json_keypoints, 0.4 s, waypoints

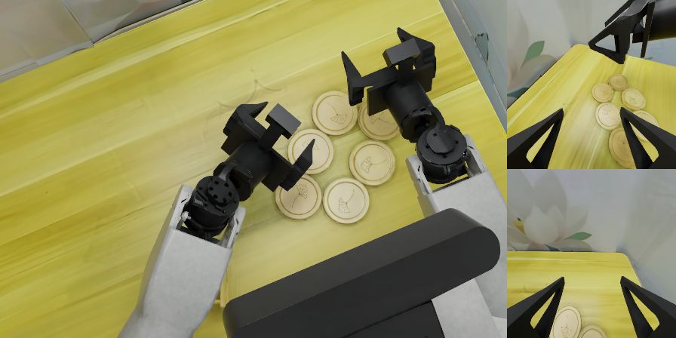R 447 -249 167, 94 0 -34, 1 -100 1, 90. L 390 -82 138, 40 -72 -56, -89 -45 -5, 89. Camera 167 64 1249, 16 -7 -98, -38 -92 0
{"right": {"points": [334.0, -249.5, 207.8, 446.2, -194.3, 166.0, 447.2, -303.8, 167.4]}, "left": {"points": [341.9, 5.1, 205.5, 341.8, -106.5, 135.4, 438.8, -57.0, 141.3]}}

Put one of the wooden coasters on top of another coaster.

{"right": {"points": [334.0, -249.5, 207.8, 446.2, -194.4, 166.0, 447.2, -303.7, 167.4]}, "left": {"points": [315.8, -3.1, 178.4, 286.6, -97.4, 91.1, 392.5, -72.7, 96.9]}}
